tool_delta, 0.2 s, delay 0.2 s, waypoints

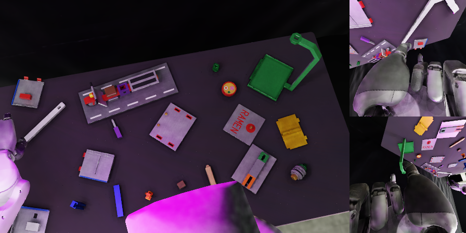R 464 714 324, -1 93 38, 2 38 -92, 42, tips -52 -68 202, -50 -121 201, -28 -77 98, -6 -78 91, 12 -85 82. L -426 895 231, -21 94 26, -56 -33 76, 36, tips -48 75 197, -48 121 197, -26 79 99, -6 81 93, 13 87 83. Camera 1059, 0 96 30, 100 0 0

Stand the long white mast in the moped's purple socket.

R500500500500500500499 L507498600518504473499
